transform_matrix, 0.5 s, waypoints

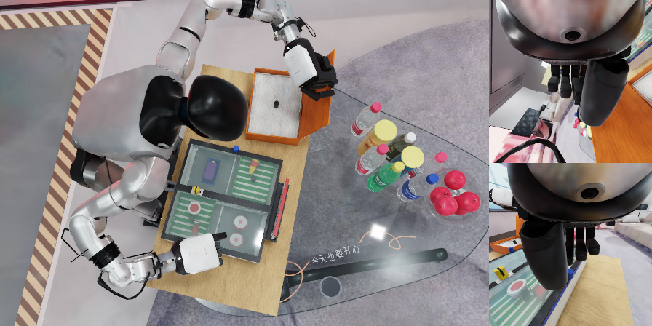R 125 -232 278, 2 25 -97, 88 45 13, 35, tips 6 87 208, -10 172 200, -14 78 131, -32 79 122, -52 87 116. L 391 239 410, 62 14 -78, -9 99 10, 33, tips -57 -94 195, -71 -173 185, -50 -79 119, -66 -79 108, -83 -83 96. Camera 234 -315 1457, -4 27 -96, 99 16 0
right matrix: -0.471 0.882 0.015 0.125 0.855 0.452 0.252 -0.232 0.215 0.132 -0.968 0.278; gripper: 0.035; thumb: 0.006 0.087 0.208; index: -0.010 0.172 0.200; middle: -0.014 0.078 0.131; ring: -0.032 0.079 0.122; little: -0.052 0.087 0.116
left matrix: -0.783 -0.089 0.616 0.391 -0.006 0.991 0.135 0.239 -0.622 0.102 -0.776 0.410; gripper: 0.033; thumb: -0.057 -0.094 0.195; index: -0.071 -0.173 0.185; middle: -0.050 -0.079 0.119; ring: -0.066 -0.079 0.108; little: -0.083 -0.083 0.096

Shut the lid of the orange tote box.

right matrix: -0.470 0.882 0.018 0.125 0.855 0.451 0.255 -0.232 0.217 0.135 -0.967 0.278; gripper: 0.037; thumb: 0.006 0.088 0.208; index: -0.010 0.170 0.199; little: -0.051 0.087 0.115
left matrix: -0.759 -0.105 0.643 0.397 -0.035 0.992 0.122 0.239 -0.650 0.070 -0.756 0.424
